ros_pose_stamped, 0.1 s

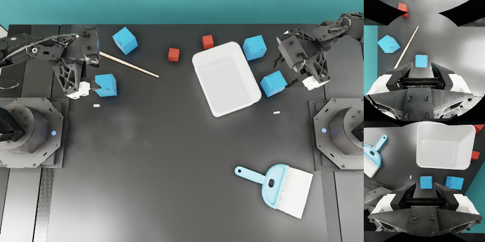R 139 -253 105, -17 38 -91, 91 41 0, 59. L 138 245 104, 5 -42 -91, -99 -13 0, 59. Camera -161 0 815, 24 2 -97, 1 -100 -2
right_pose: {position: {x: 0.1393, y: -0.2534, z: 0.1050}, orientation: {x: -0.531, y: -0.820, z: -0.118, w: 0.178}}
right_gripper: {position: 0.0590}
left_pose: {position: {x: 0.1375, y: 0.2448, z: 0.1044}, orientation: {x: 0.736, y: -0.642, z: 0.162, w: 0.143}}
left_gripper: {position: 0.0590}

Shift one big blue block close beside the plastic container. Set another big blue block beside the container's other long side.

right_pose: {position: {x: 0.1445, y: -0.2513, z: 0.0762}, orientation: {x: -0.530, y: -0.821, z: -0.115, w: 0.178}}
left_pose: {position: {x: 0.1406, y: 0.2418, z: 0.0759}, orientation: {x: 0.730, y: -0.649, z: 0.158, w: 0.146}}
